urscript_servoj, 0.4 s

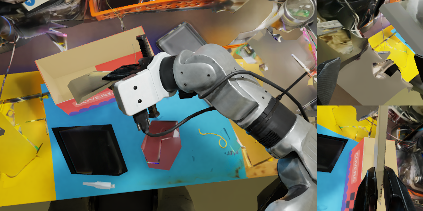R joints -65 -49 54 -2 25 4 53, 289 20 166, 2 79 -62, 83 33 45, 7. L joints 57 70 89 -3 -47 42 -82, 160 354 254, 70 -40 -59, -47 -88 4, 82. Camera 134 6 846, 17 -9 -98, 0 -100 9
servoj([-1.1422, -0.8550, 0.9347, -0.0397, 0.4336, 0.0714, 0.9317]) # right
rq_move(233) # right
servoj([0.9882, 1.2141, 1.5548, -0.0460, -0.8176, 0.7340, -1.4329]) # left
rq_move(0) # left

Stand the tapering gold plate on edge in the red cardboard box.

servoj([-1.2663, -0.7094, 1.0206, 0.1301, 0.4384, 0.2459, 1.0410]) # right
rq_move(255) # right
